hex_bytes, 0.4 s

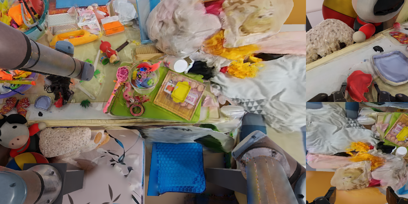R 482 324 296, 1 87 49, -100 2 -1, 87. L -492 937 316, -33 76 -55, -86 0 51, 47. Camera 958, 0 95 31, 100 0 0

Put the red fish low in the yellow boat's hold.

8008008008008008000007FD8076F6800800800EC6
